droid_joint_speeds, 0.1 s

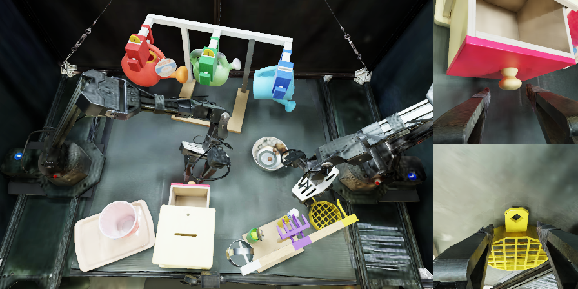R joints 12 -14 60 17 51 57, -91 -312 26, -20 -14 -97, 58 -81 0, 43. L joints 13 39 -11 -39 98 96, -45 62 59, -70 37 -61, 2 86 51, 38. Camera -317 -1 840, 45 -1 -89, 2 -100 2

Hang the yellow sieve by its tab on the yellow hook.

[0.04, 0.09, 0.02, 0.03, -0.11, 0.00, 0.28, 0.00, 0.00, 0.00, 0.00, 0.00, 0.00, 0.38]
